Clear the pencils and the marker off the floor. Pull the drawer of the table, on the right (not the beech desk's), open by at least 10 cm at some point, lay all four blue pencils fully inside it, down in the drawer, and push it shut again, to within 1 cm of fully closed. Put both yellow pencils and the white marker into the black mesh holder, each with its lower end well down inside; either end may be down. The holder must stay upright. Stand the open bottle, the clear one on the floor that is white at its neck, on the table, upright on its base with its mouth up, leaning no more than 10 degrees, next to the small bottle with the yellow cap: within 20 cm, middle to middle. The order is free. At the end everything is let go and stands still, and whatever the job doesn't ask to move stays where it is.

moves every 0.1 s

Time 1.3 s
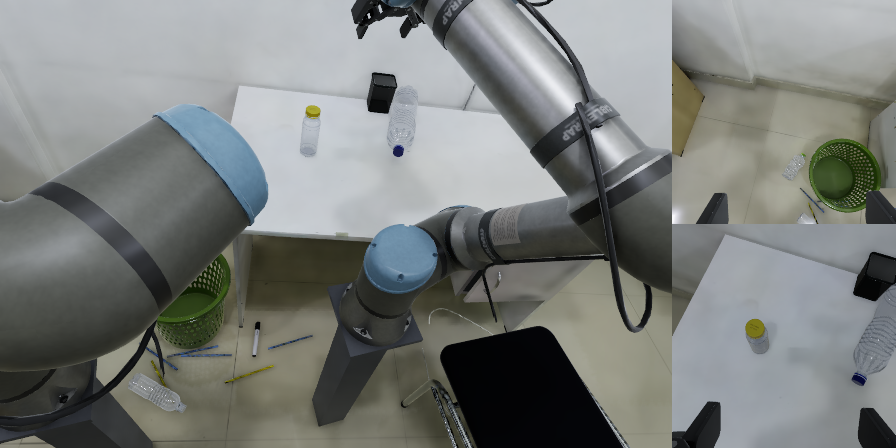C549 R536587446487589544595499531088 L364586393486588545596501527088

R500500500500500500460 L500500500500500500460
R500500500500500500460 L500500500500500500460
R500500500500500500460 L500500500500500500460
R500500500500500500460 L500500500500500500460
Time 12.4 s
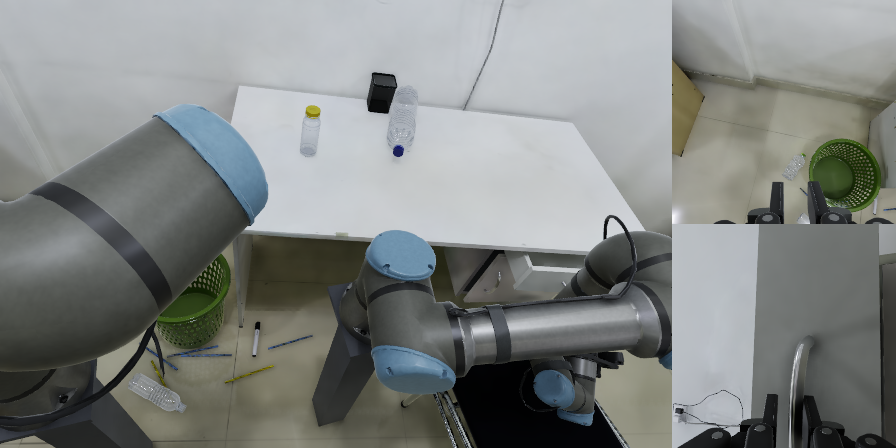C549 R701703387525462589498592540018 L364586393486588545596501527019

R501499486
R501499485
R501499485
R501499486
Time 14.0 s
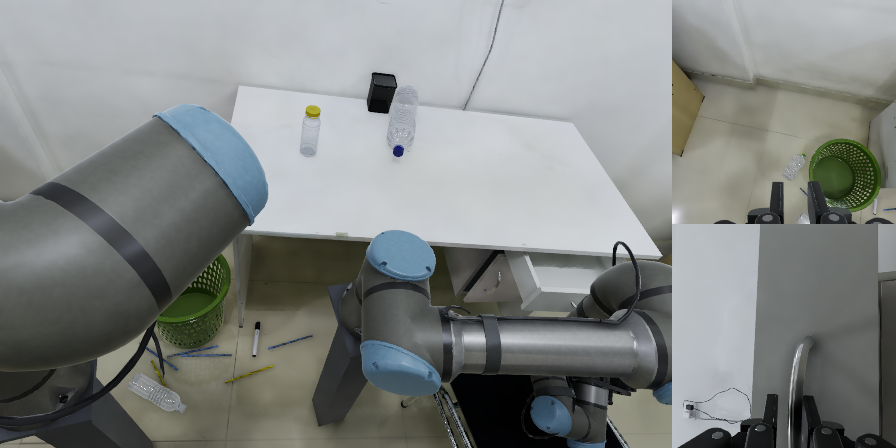C549 R701704371524461589499592540018 L364586393486588545596501527019

R497507490
R497505491
R498504492
R498502492
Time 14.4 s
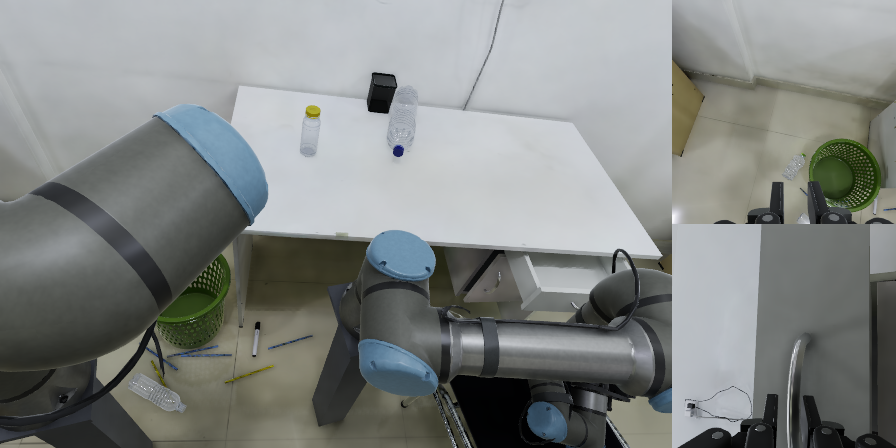C549 R700705368524461589499592540018 L364586393486588545596501527019

R498502492
R498501494
R498496496
R499490497
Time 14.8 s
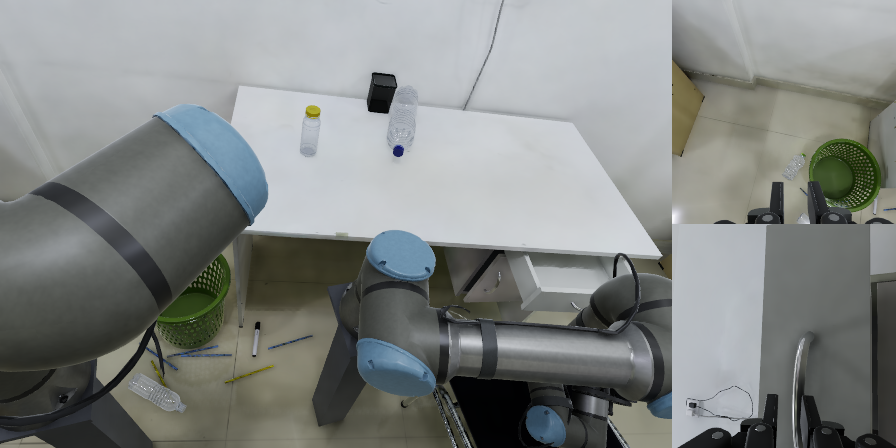C549 R700704366525461589498592540018 L364586393486588545596501527019

R499486497
R499485497
R499490499
R500495500
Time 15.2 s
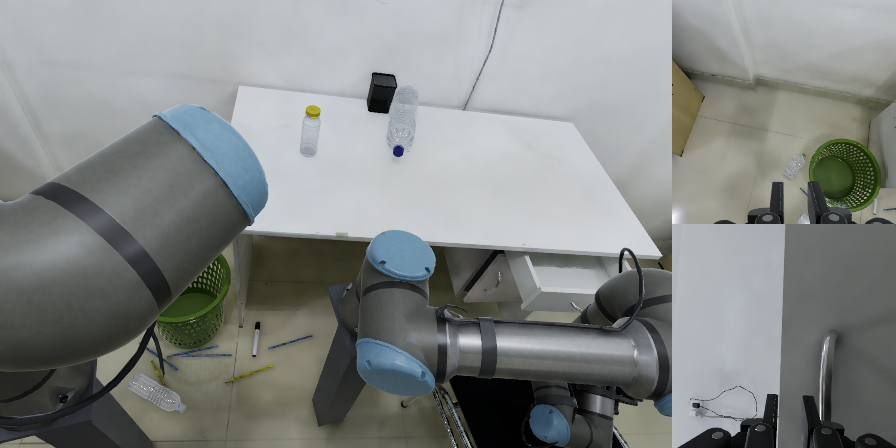C549 R699700365525461589498592540018 L364586393486588545596501527019

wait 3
L498503501
L494511503497502500500
L488524507494505499500
L483540511490509499500
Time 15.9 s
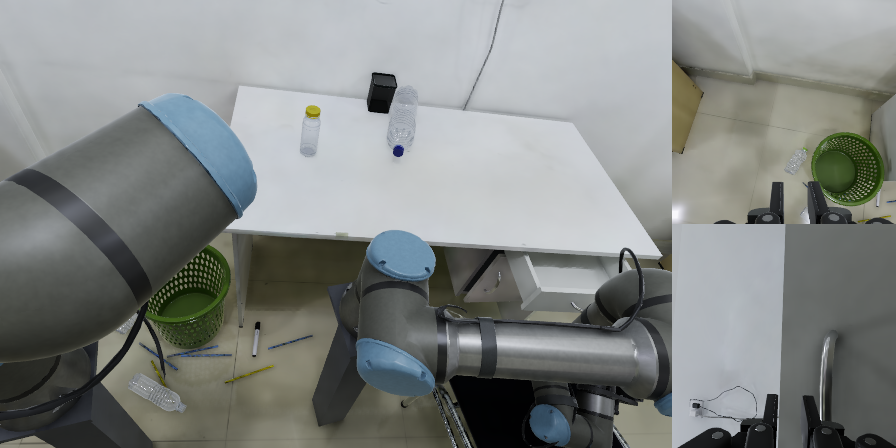C549 R700700365525461589498592540018 L361592395488590542597502523019

L480554514487511499500
L479569517484514499500
L481581518481517499500
L486594517479520498500
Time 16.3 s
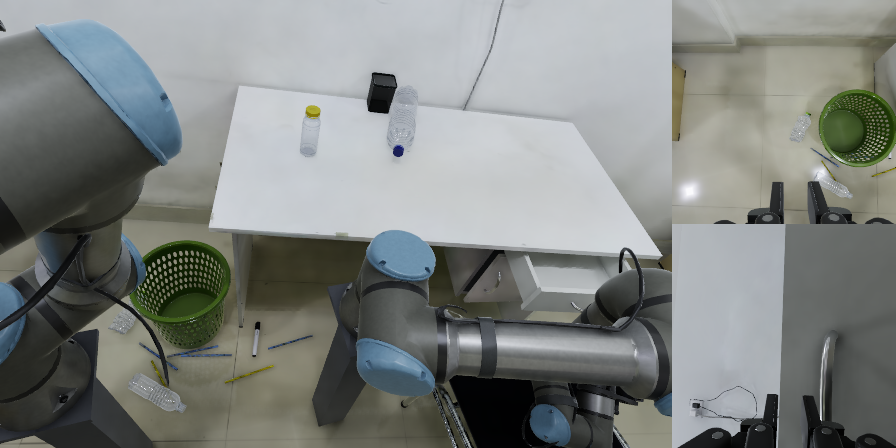C549 R700700365525461589498592540018 L354617401495597524600504504019

L494605515477523499500
L502614511475525499500
L511620505473528499500
L519623496472530499500
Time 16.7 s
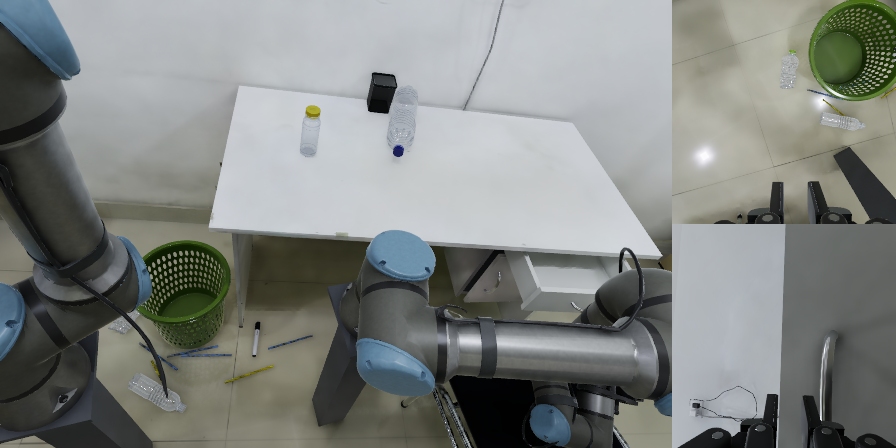C549 R700700365525461589498592540018 L355658405499600493596499472019

L527623485471532499500
L533620474471534500500
L537613462470535500500
L538604452470536499500
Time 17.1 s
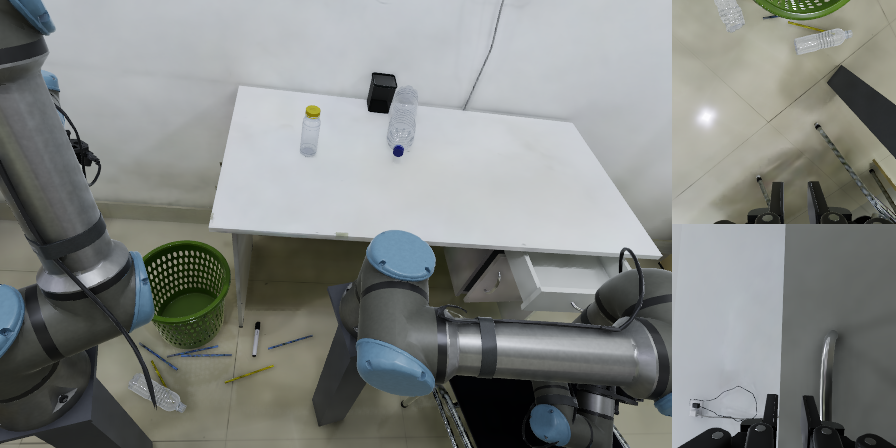C549 R700700365525461589498592540018 L365696397490593463579485441019

L537593442470536499500
L534581436471536499500
L530567431472535500500
L524554430473534500500
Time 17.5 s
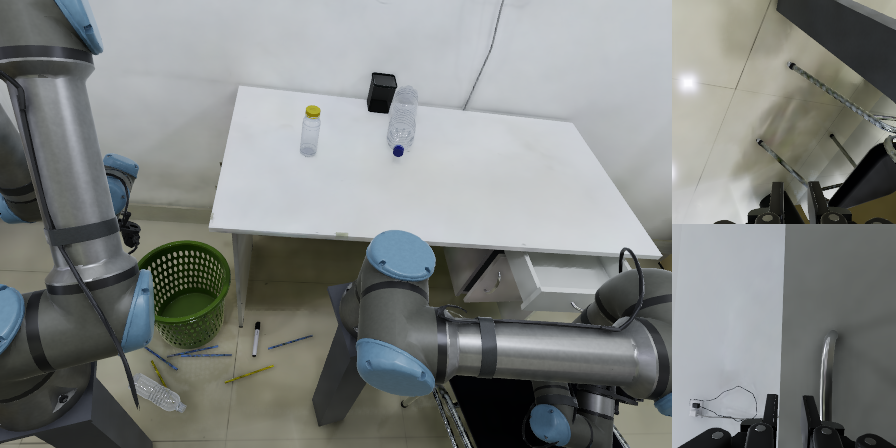C549 R700700365525461589498592540018 L377727375468574441547459422019

L517542431474532501500
L511531435475530501500
L507521441477527501500
L504513449480523501500
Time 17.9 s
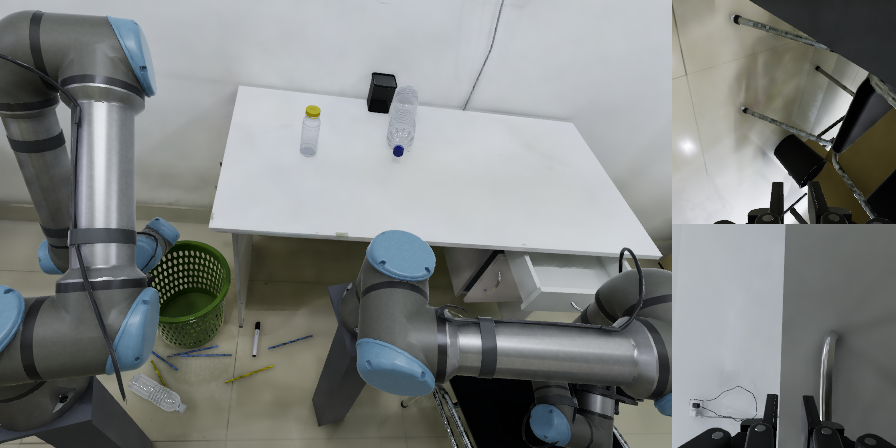C549 R700700365525461589498592540018 L382740349441552438516432428019

L501508457483520501500
L499504466486516501500
L498502475490512501500
L498500485494507501500
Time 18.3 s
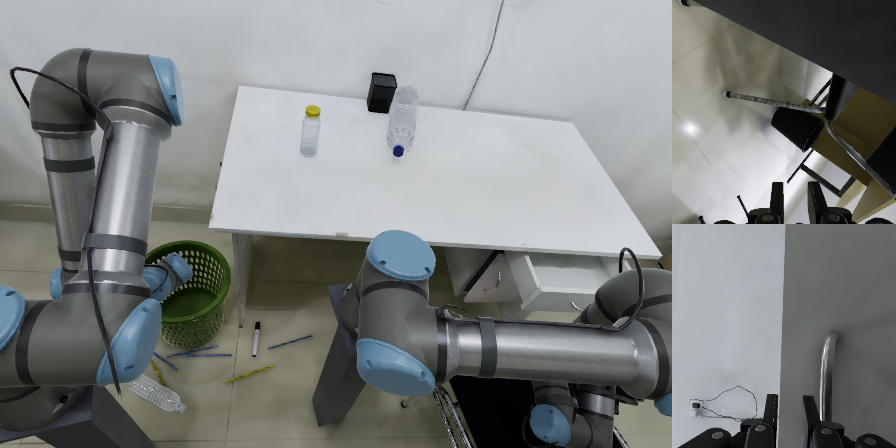C549 R700700365525461589498592540018 L382742337429542443504422438019

L499500493497503500500
L500499498
hold
hold
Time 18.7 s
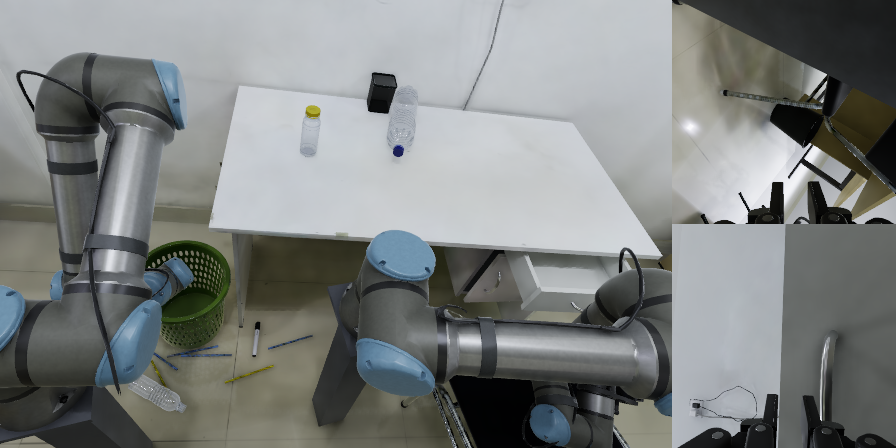C549 R700700365525461589498592540018 L382742336428541443503421439019

hold
L502508502501500499500
L506531509503498496500
L513565518506497491500
L521598525509495486500
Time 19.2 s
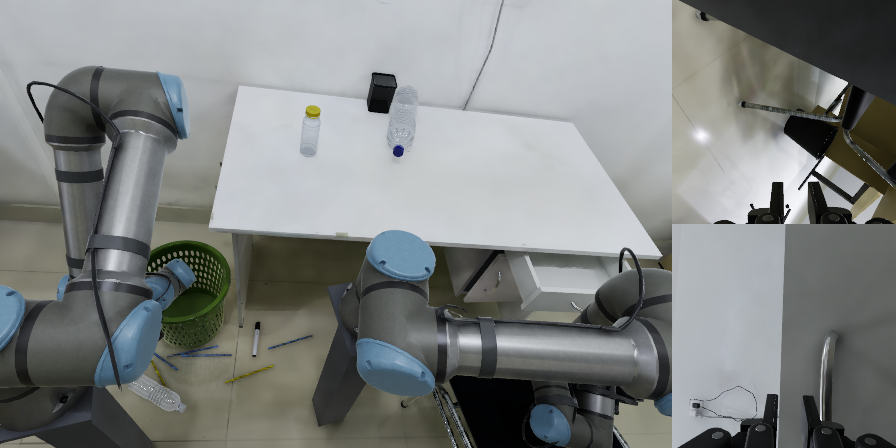C549 R700700365525461589498592540018 L385756340433548444499424435019

L527622528512495482500
L533636528514496480500
L536641525516499478500
L539636519516501478500
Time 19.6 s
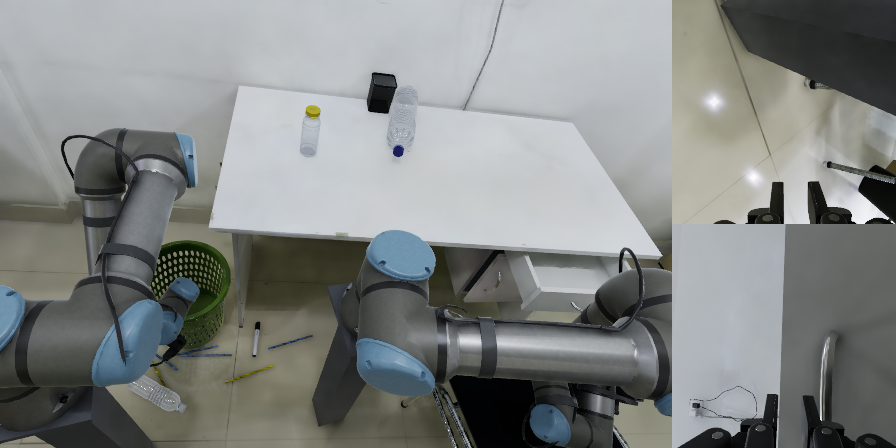C549 R700700365525461589498592540018 L397804351451573453484439423019

L538623512516503479500
L534602506514503482500
L527576502512504486500
L517546500508503491500
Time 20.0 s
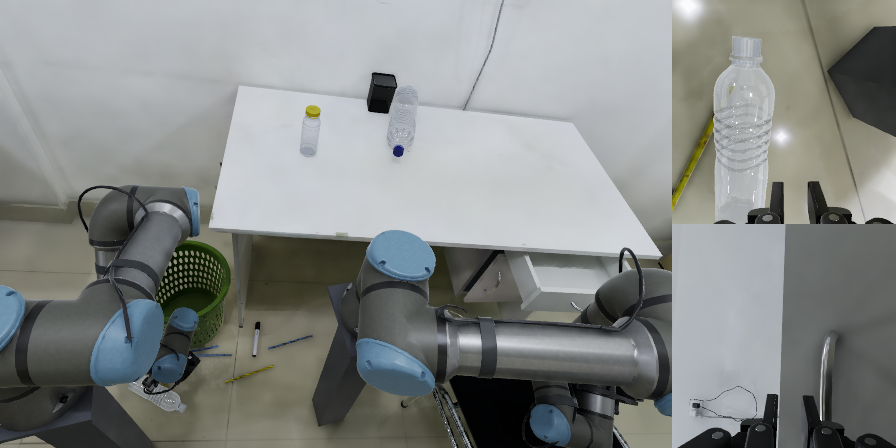C549 R700700365525461589498592540018 L408839353467589468469458415019

L508520499503501496500
L502505499
hold
hold
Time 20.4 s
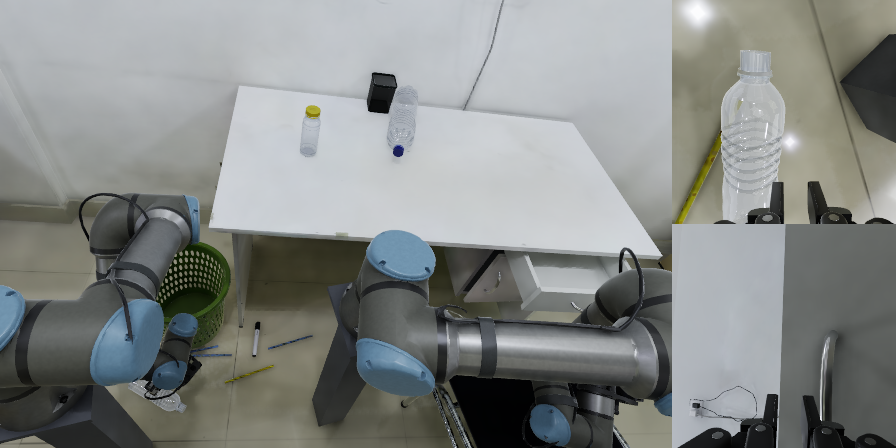C549 R700700365525461589498592540018 L410842353469590469468459414019

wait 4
L507501505505501498500
L522501513514502494500
L528500515517502492500
L520500506510501495500
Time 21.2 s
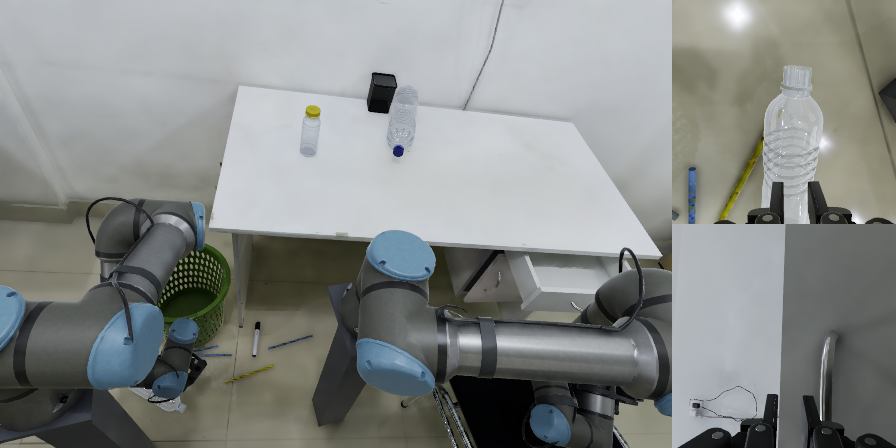C549 R700700365525461589498592540018 L416842358474595484464475410019

L506500499
L500500496
L500500497
L500500497
L500500497
L500500498
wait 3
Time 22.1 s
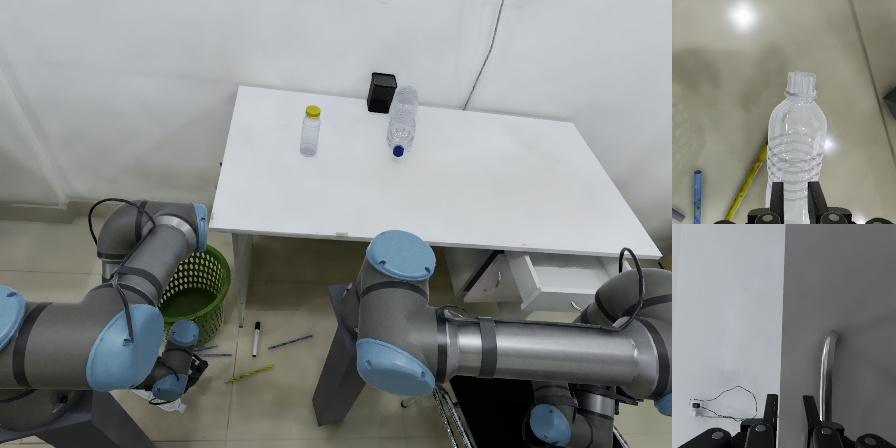C549 R700700365525461589498592540018 L417842357475596485464476410019

L499502499499500500540
L499504498499500500540
L499505498499500500540
L499505499500500501540
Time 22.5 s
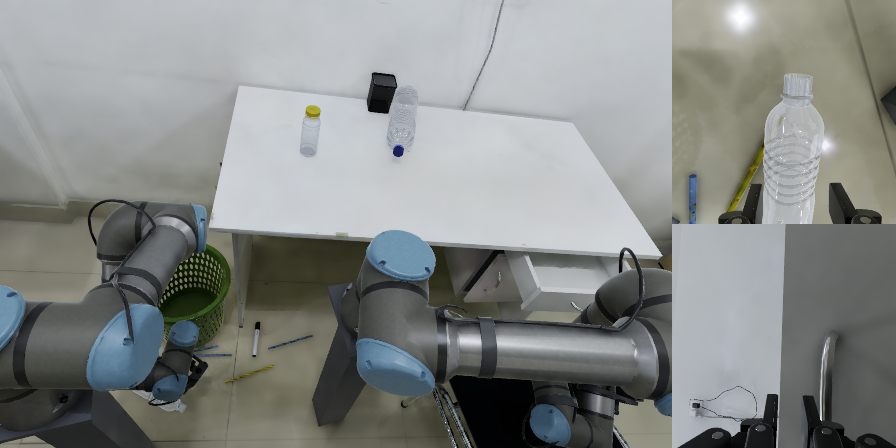C549 R700700365525461589498592540018 L417843357475595483464475410053

L498505500499500501534
L498505500499500501521
L498507500499500500508
L498508499499500500500
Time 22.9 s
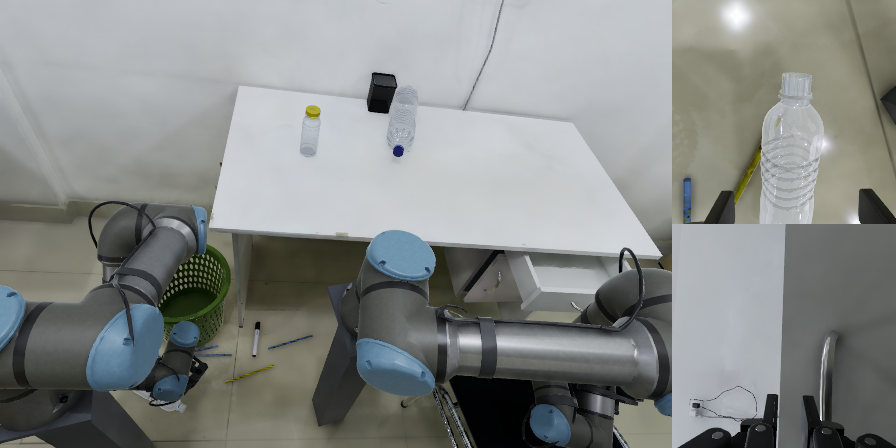C549 R700700365525461589498592540018 L416845356474595482465473410081

L498511499498500501500
L497513498497500501500
L497515498497500502500
L496515497497500501500
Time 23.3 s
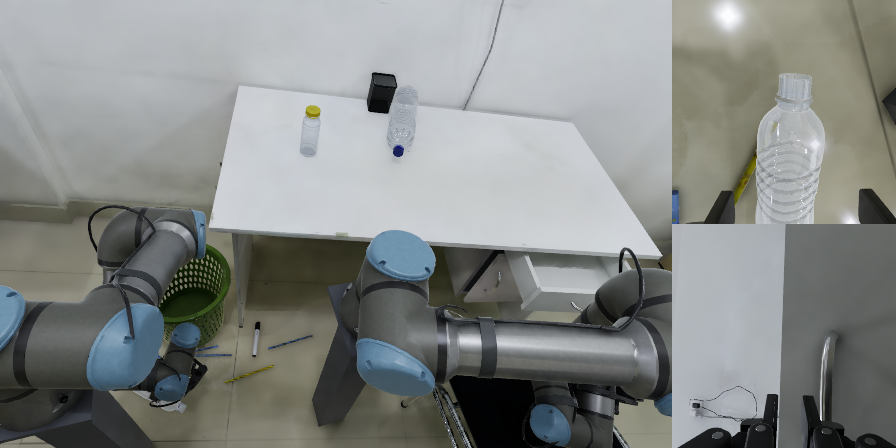C549 R700700365525461589498592540018 L415849355473594479465470411081

L497515498497500502500
L496515498497500501500
L496515498497500502500
L496515497
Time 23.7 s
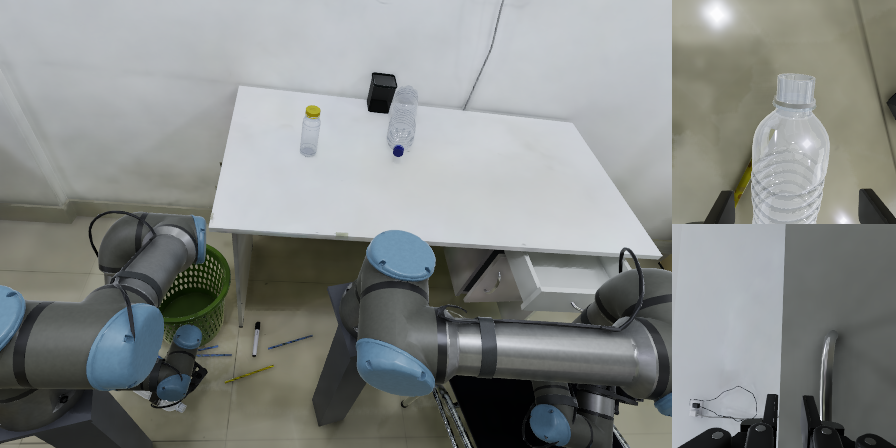C549 R700700365525461589498592540018 L414855354471592475466466413081

L497515498497500502500
L497515498497500501500
L497515499497500502500
L496514497498500501500
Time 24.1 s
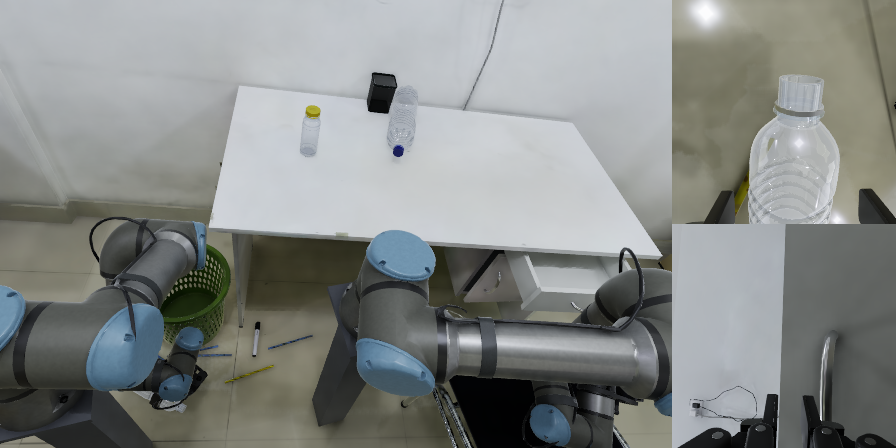C549 R700700365525461589498592540018 L413860353469591472466462414081

L498509499
L498507499499500500500
L499506500
L498506500
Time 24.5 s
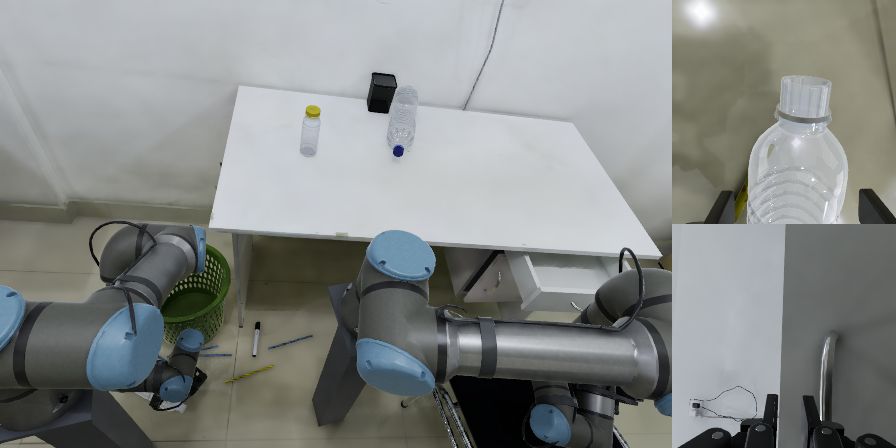C549 R700700365525461589498592540018 L412863352468590471466461414081

L499504500
L499503501499500500460
L500502501499500500460
L500501502500500500460
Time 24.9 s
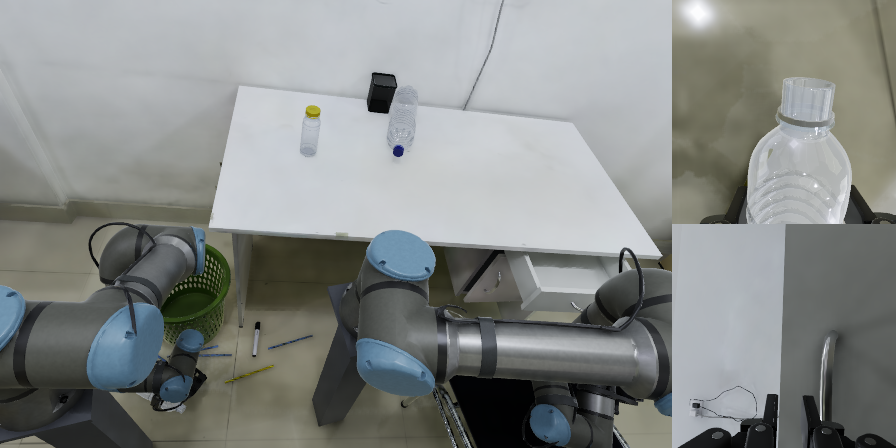C549 R700700365525461589498592540018 L412864351468590470466459415059

L500500503501500500460
L500500503501500500460
L500500501500500500460
L500500501500500500460
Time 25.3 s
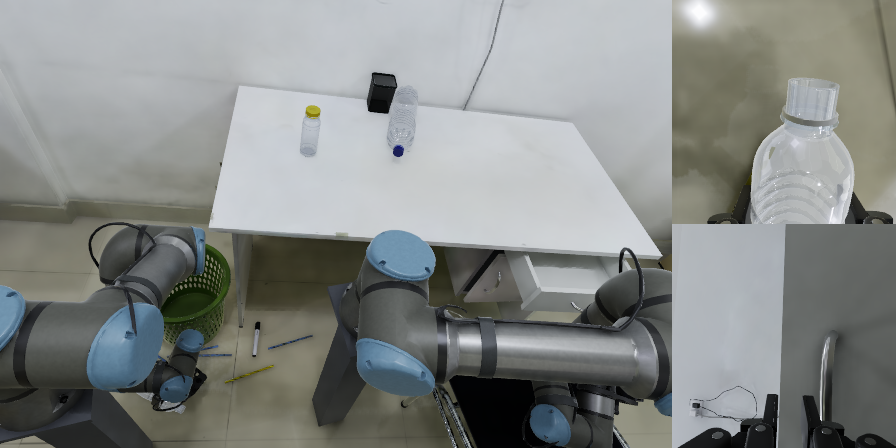C549 R700700365525461589498592540018 L412864352468590470466460415056

hold
L501497503502500500490
L501493504504500499490
L502489504506500498490
L502487504506500497490
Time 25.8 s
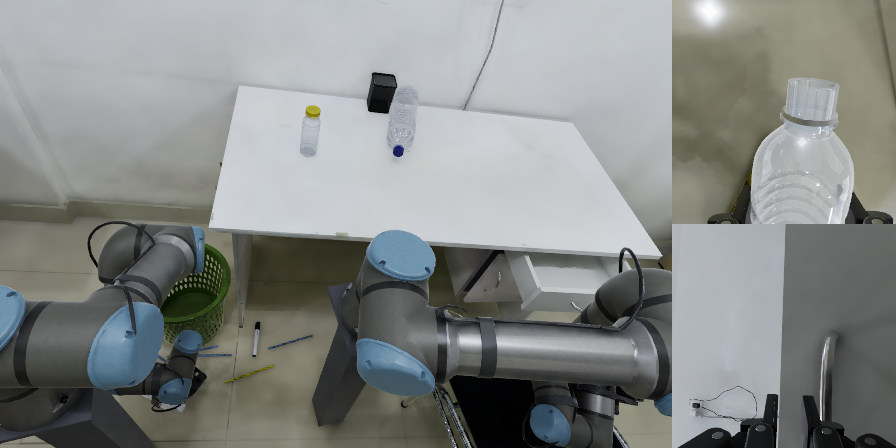C549 R700700365525461589498592540018 L412862353470592475466465413056

L502487505506500497490
L502487506506500496490
L503487506507500497490
L503487506507500497490
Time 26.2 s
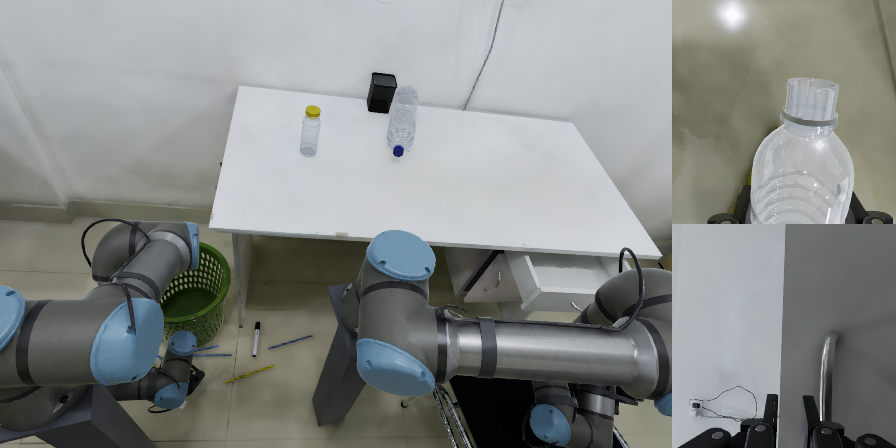C549 R700700365525461589498592540018 L413858354473595481465472411056

L502492504504500498490
L500496502
hold
hold
